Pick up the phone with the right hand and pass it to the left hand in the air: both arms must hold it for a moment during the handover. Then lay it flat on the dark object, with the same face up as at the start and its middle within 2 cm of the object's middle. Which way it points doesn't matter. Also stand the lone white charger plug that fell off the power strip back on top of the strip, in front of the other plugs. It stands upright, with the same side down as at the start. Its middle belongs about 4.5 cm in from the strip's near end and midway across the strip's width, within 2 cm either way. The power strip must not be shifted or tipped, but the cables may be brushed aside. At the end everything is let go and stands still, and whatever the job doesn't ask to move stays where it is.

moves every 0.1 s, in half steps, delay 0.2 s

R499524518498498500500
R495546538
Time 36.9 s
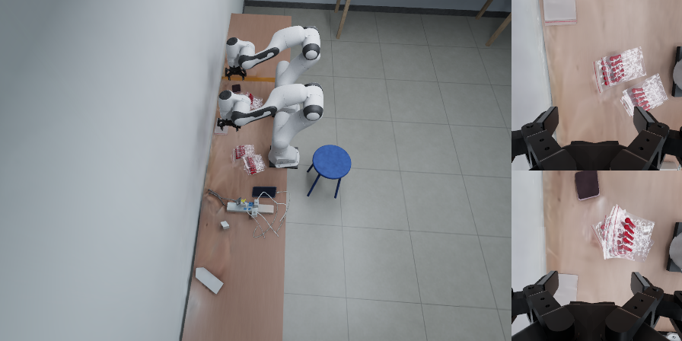C562 R465906642501600503600499499085e581820636 L457905535500600499600500490085e575821525

R490578566496496500500
R487590575496492500500
R487596581496492502500
R489596580496494502500
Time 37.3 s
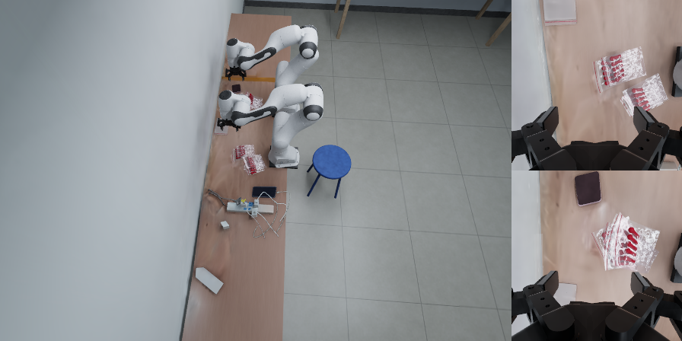C562 R465917651501600501600499501085e576817637 L457905535500600499600500490085e575821525

R489594578496494502500
R487594579496492500500
R487596579496492500500
R487594581494494500500
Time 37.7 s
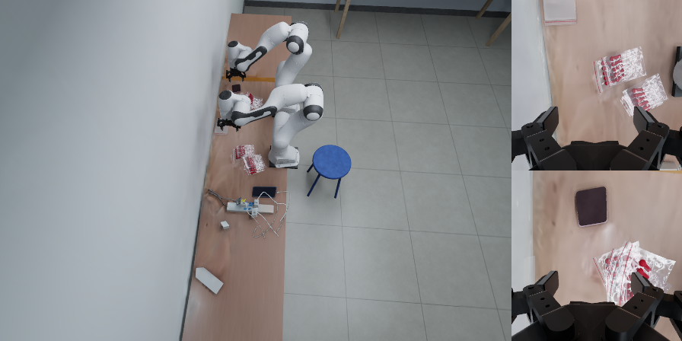C562 R463937668501600498600500506085e558813641 L457905535500600499600500490085e575821525

R485594581494494502500
R485592577494492502500
R486576561496494500500
R488560548496496500500
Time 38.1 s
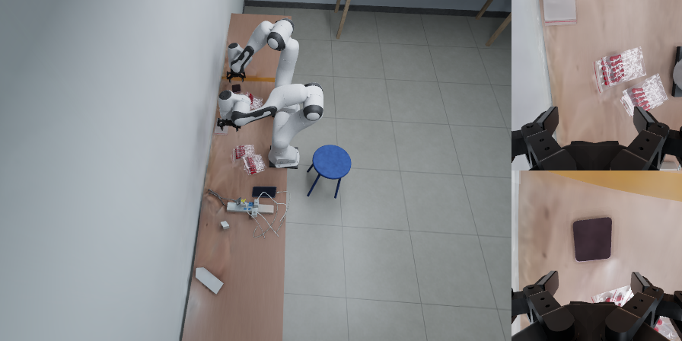C562 R461957685501600494599500511085e534814647 L457905535500600499600500490085e575821525

R489526522
R496508508
R498496496
hold
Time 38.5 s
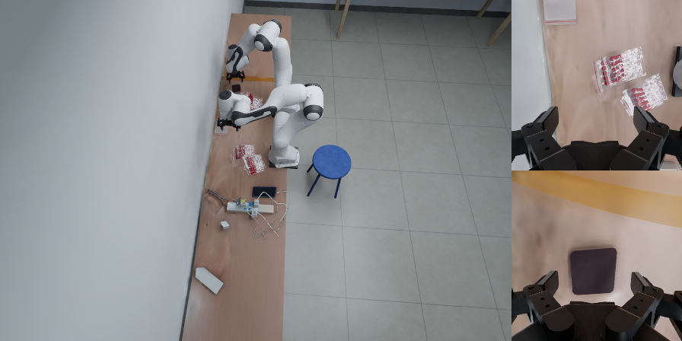C562 R460968693501600492599500514085e517818651 L457905535500600499600500490085e575821525

hold
hold
hold
R498526504
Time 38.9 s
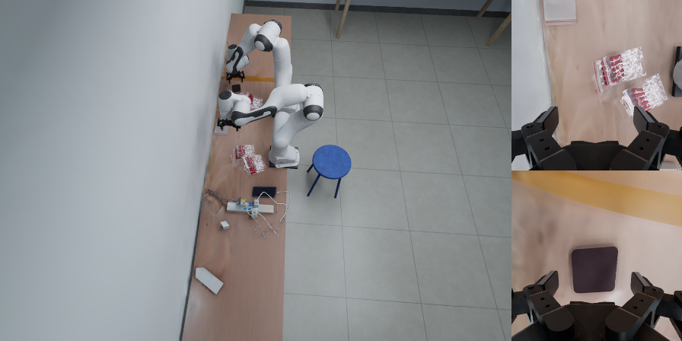C562 R459967693501600492599500514085e517818651 L457905535500600499600500490085e575821525

R496550510
R494562512500502500500
R492552508
R494528502
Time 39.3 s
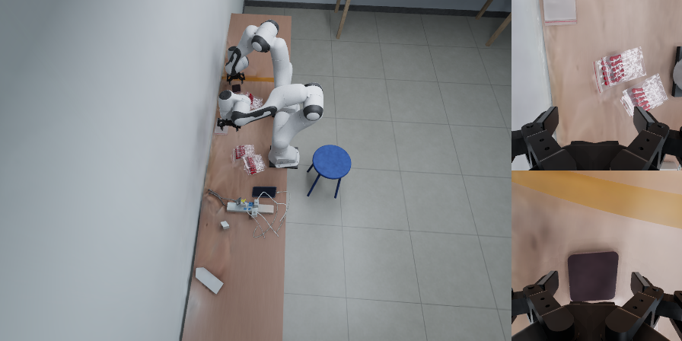C562 R460972693501600492599500514085e513820651 L457905535500600499600500490085e575821525

R498520502
R498512502
R496506500
hold
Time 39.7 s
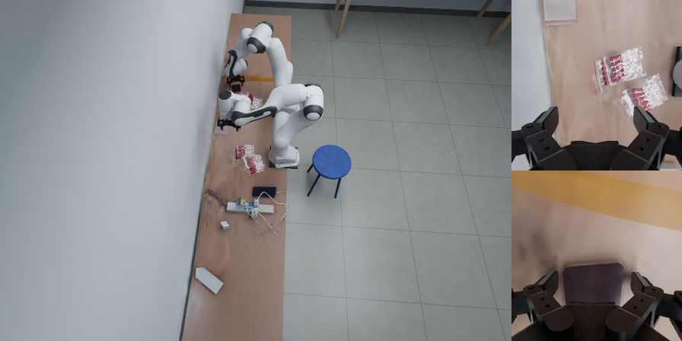C562 R459980694501600492599500513085e506825654 L457905535500600499600500490085e575821525

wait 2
R500498502
R500496502
R500496502500500500460
R500496500500500500460
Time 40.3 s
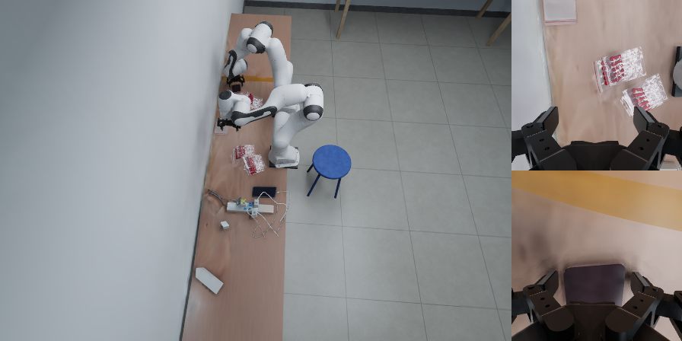C562 R459980694501600492599500513085e505825654 L457905535500600499600500490085e575821525

R502498500500500500464
R502498500500500500473
R502500500500500500479
R500500500500500500479
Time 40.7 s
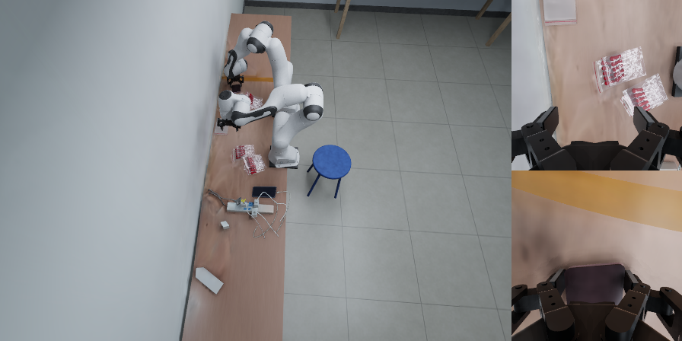C562 R459980694500600492599501513066e506824654 L457905535500600499600500490085e575821525

R500500500500500500479
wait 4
R492470502 L508502510498482494500
R482440507 L517504521496464490500
R479412485500506500490 L521504535491452484500
R487408462500510500490 L523502539491442482500
R507430420500518498490 L525502539491440480500
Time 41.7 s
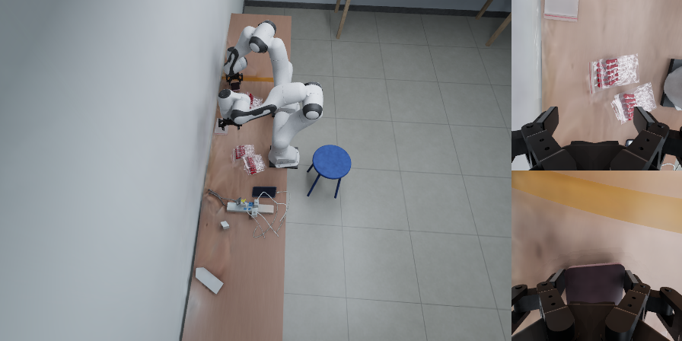C562 R456972695500600492599501512066e512821652 L459906537506600497599495509085e574820527

R520448395500526498490 L525502537491442480500
R528460387502526500490 L525504539491440480500
R524458389502526502490 L521504541493440480500
R524454391502526500490 L517504541493442482500
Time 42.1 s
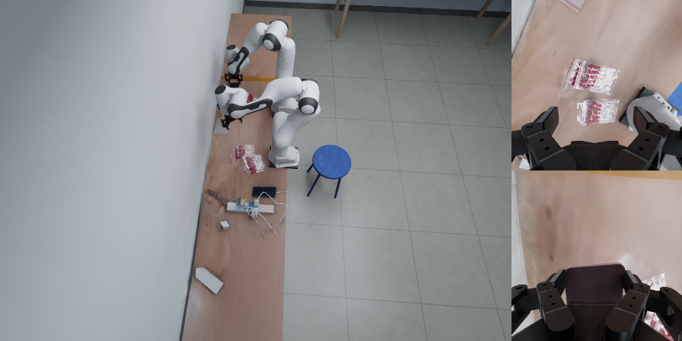C562 R457959680500600491600500499066e529814647 L465906544519598496587485547085e570818532

R526454391500526498490 L513502540491440482500
R524454389502526500490 L509502542491440482500
R524456389502526502490 L505504542493442480500
R524456387500526500490 L501504542493442480500
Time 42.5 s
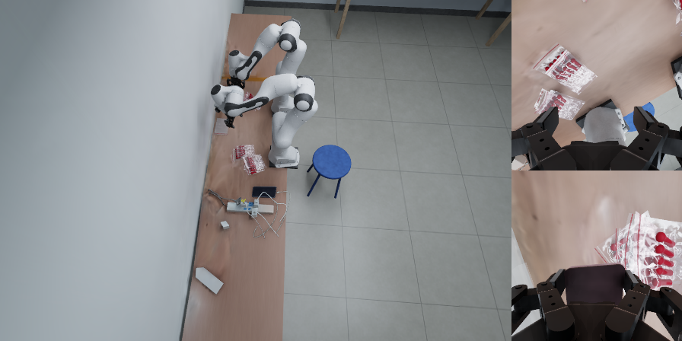C562 R463949654498600492597500477066e552812643 L470907553534594504549479585085e563816536

R522456389500526500490 L497504542491440480500
R520454389500526500490 L494502544491440482500
R524456389502526500490 L492504544493442482500
R526458389500526500490 L487504542493442482500
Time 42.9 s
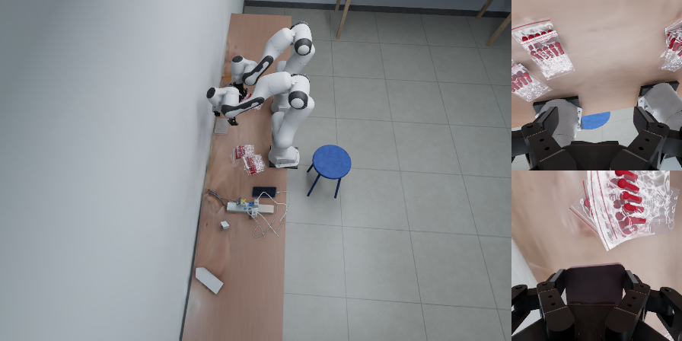C562 R468940630496600493591500459066e570815640 L470908562543589516503481598085e556814538

R524456389500528500490 L485504543491440480500
R522456389500526500490 L482504545491440482500
R522454389502526500490 L484506547493440482500
R517464411500522500490 L485506539494448486500
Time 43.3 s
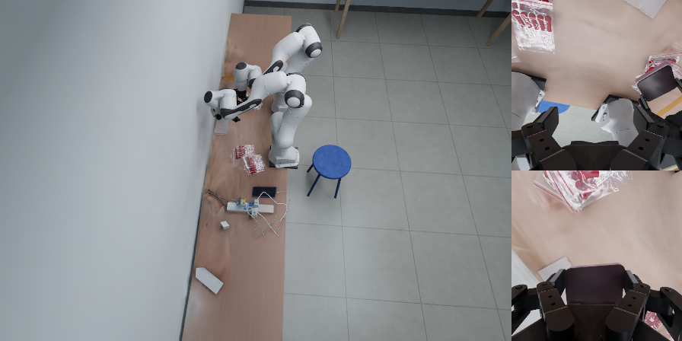C562 R473931607495600494581500441066e580819640 L468909571544584531457490590085e551814539

R514472431500516500490 L489506532496458488500
R505488470500508500490 L493502518498478494500
R502496490 L498502506
hold
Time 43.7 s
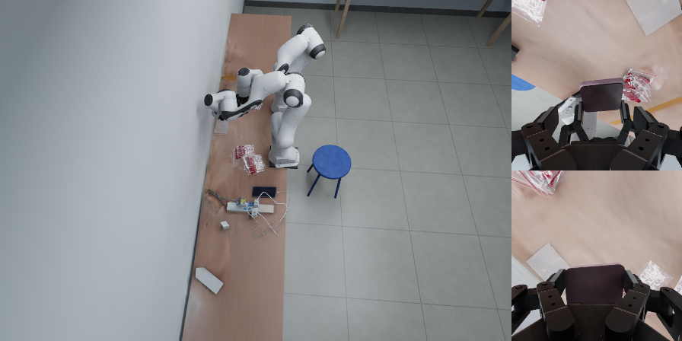C562 R477924590494600495572501431066e583820639 L466910578540581542429499570085e550813540

hold
R496498498
R496498498
hold
hold
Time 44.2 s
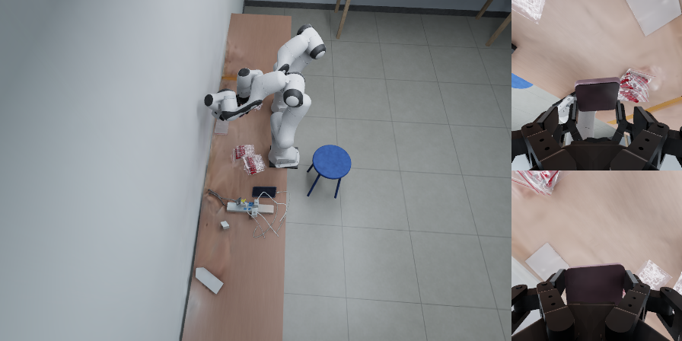C562 R477924590494600495572501431066e583820639 L466910579540581542428499569085e550814540

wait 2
L506520508
L511542516
L515552520
L513546520
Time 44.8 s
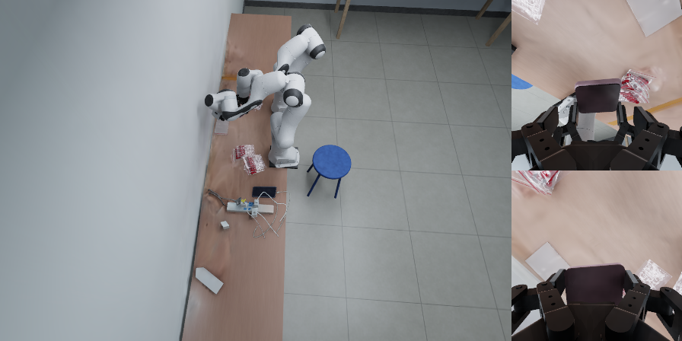C562 R476924590494600495572501431066e583820639 L466912579540582542428499569085e550814541

L513534518
L515532520
L508518512500500500460
L500506504500500500460
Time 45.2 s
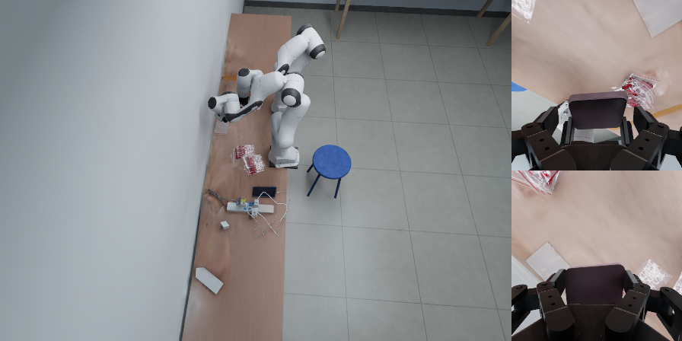C562 R476924590494600495572501431066e583820639 L470922583540581542428499569085e549813541

L496496500500500500464
L498498502500500498474
L500500500500500498478
L500500500500500498478
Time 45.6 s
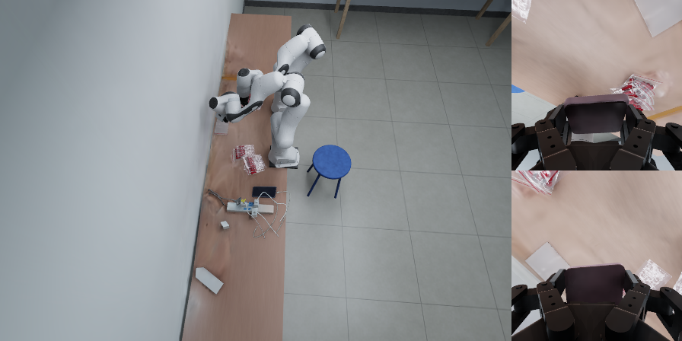C562 R476924590494600495572501431066e583820639 L470923584539582542428499569067e548813541

L500498500500500498478
hold
hold
hold
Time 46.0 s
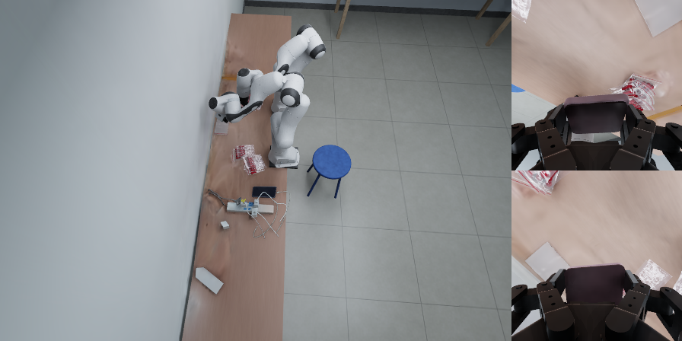C562 R476924590494600495572501430066e583820638 L470923584540581542428499569067e548813541

hold
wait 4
R500500500500500500519
R500500500500500500519
R500500500500500500519
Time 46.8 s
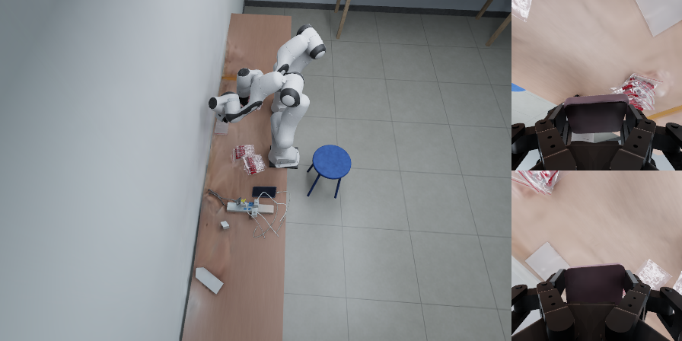C562 R476924590494600495572501430066e583820639 L470923584540581542428500569067e548813541

R502502500500502500511
hold
hold
hold
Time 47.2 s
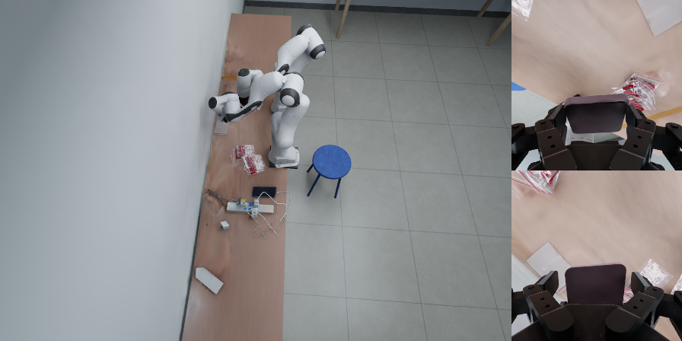C562 R476924590494600495572501430085e583820639 L470923584541581542428501569067e547813540

hold
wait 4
R514476514 L487502468
R527454529 L474502437
R532436565 L492512396500514500490
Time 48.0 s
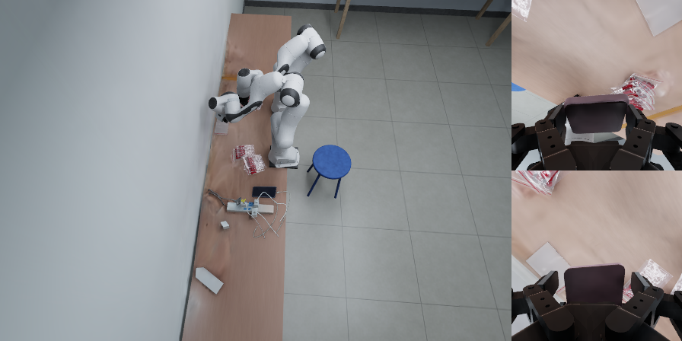C562 R476924590494600495572501430085e583820639 L470923584540581542428500569067e547813540

R527440591 L520520383500530498490
R516452610 L540526379500534498490
R512456612 L540526379500532500490
R509468592 L542528378500532500490
